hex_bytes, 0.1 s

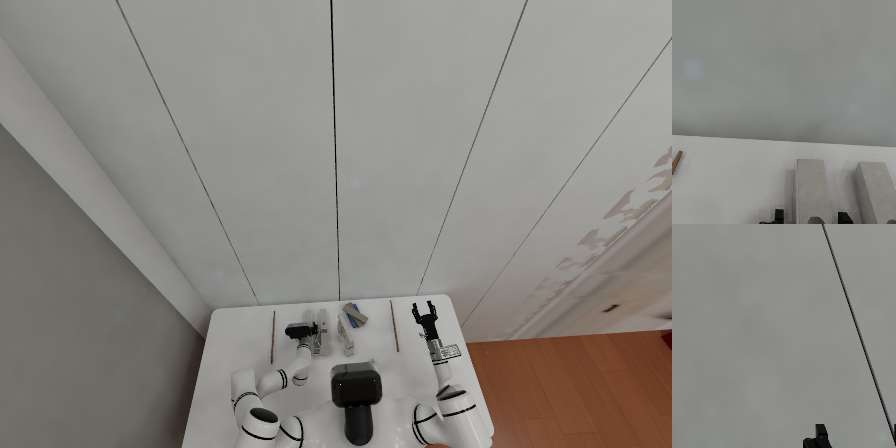R 327 1150 559, -19 -28 94, 95 21 25, 62. L -158 1326 551, -6 68 73, 100 0 7, 52. Camera 1355, -2 75 66, 100 2 0

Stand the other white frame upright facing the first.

8008008008008008000007FC7FE81B8008107E8283
